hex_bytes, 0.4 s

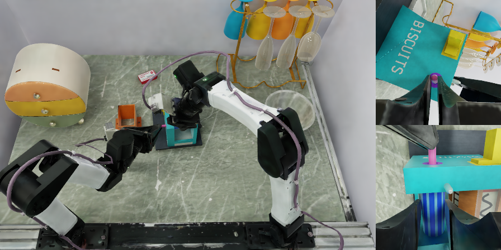R 4 845 518, -49 87 2, -15 -11 98, 28. L -76 849 503, 33 31 89, -4 -94 34, 7. Camera 960, 3 85 52, 100 -3 0

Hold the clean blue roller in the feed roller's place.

800800800800800800FFF805803804800800800FFF
